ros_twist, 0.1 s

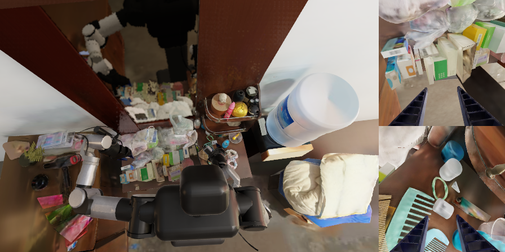R 342 -159 66, 74 8 -67, 52 -69 50, 41. L 274 382 172, -12 -28 -95, 17 -95 26, 46. Camera 73 16 1331, 32 -1 -95, -6 -100 -1

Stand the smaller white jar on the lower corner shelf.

right_twist: {linear: {x: 0.014, y: 0.006, z: -0.004}, angular: {x: -0.52, y: 0.26, z: 0.28}}
right_gripper: {position: 0.042}
left_twist: {linear: {x: 0.000, y: 0.000, z: 0.000}, angular: {x: 0.00, y: 0.00, z: 0.00}}
left_gripper: {position: 0.045}
